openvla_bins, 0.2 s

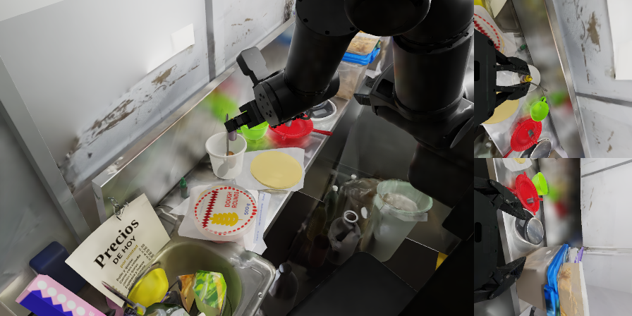R 420 -243 1173, -74 -25 63, 65 -50 57, 95. L -8 -89 879, -44 14 89, 79 -42 46, 20. Camera 740, 0 -73 -68

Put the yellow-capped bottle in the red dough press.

128 128 128 128 128 128 255 142 117 143 128 139 139 36
